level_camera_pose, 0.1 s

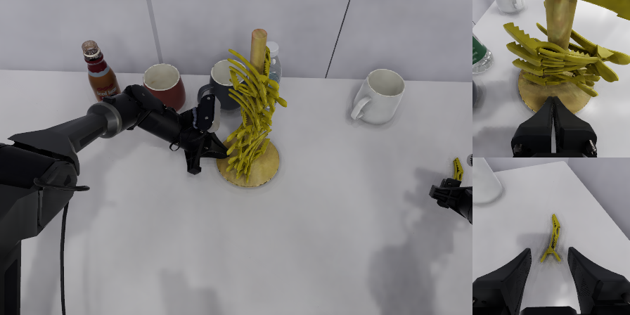R 445 643 332, 24 69 68, 94 0 -33, 54. L -16 675 430, 72 70 1, -1 2 -100, 0. Camera 695, 2 85 53, 100 -2 0
R611661333524569568594500467054 L496669358572570501499502400000

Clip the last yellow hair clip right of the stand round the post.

R611661332524569568594500467055 L495671357570572500499501400000
